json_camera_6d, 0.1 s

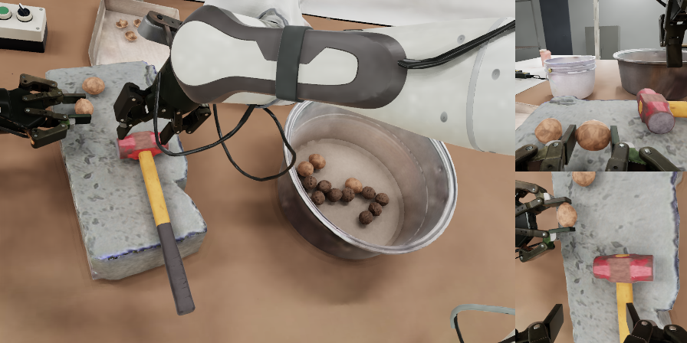R -185 -57 766, -59 52 62, 75 7 66, 71. L -312 -111 842, 84 -10 54, 35 85 -39, 40. Camera 847, 25 -50 -83
{"right": {"position": [-0.185, -0.057, 0.766], "rotation": [-0.300, -0.850, 0.433, 0.752, 0.069, 0.656], "gripper": 0.071}, "left": {"position": [-0.312, -0.111, 0.842], "rotation": [0.416, -0.514, -0.750, 0.353, 0.851, -0.388], "gripper": 0.040}}

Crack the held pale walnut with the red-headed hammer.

{"right": {"position": [-0.181, -0.050, 0.780], "rotation": [-0.312, -0.849, 0.426, 0.871, -0.078, 0.484], "gripper": 0.070}, "left": {"position": [-0.315, -0.107, 0.859], "rotation": [0.407, -0.531, -0.743, 0.347, 0.843, -0.412], "gripper": 0.000}}
